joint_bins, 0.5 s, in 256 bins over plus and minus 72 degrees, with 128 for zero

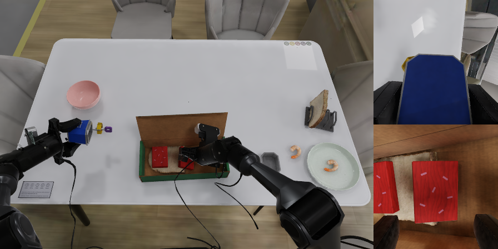R joints 33 101 -66 19 35 24, 325 -37 78, 23 38 -89, -5 -91 -40, 67. L joints 33 92 -51 -79 56 19, 380 328 174, 73 -49 -48, 47 -15 87, 53. Camera -3 -5 896, 49 -1 -87, -1 -100 1

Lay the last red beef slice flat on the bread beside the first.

129 135 127 131 123 124 205 128 128 128 128 128 128 142
